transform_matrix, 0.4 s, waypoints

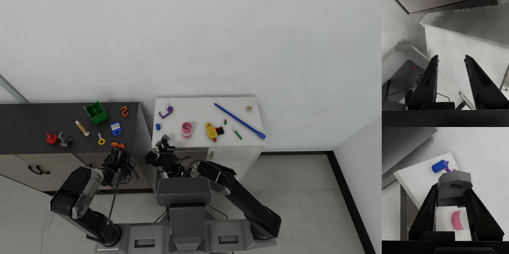R 366 109 79, 92 34 -17, 33 -49 81, 34. L 275 259 0, 46 -9 -88, 69 -59 42, 36. Camera -81 -7 958, 52 -3 -86, -4 -100 1
right matrix: -0.198 0.327 0.924 0.366 0.803 -0.487 0.344 0.109 0.563 0.810 -0.166 0.079; gripper: 0.034
left matrix: 0.559 0.689 0.462 0.275 0.803 -0.588 -0.095 0.259 0.207 0.424 -0.882 0.000; gripper: 0.036

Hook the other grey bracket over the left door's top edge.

right matrix: -0.259 0.328 0.909 0.312 0.894 -0.274 0.354 0.126 0.365 0.904 -0.222 0.010; gripper: 0.000
left matrix: 0.181 0.888 0.422 0.301 0.982 -0.184 -0.033 0.324 0.049 0.420 -0.906 0.021
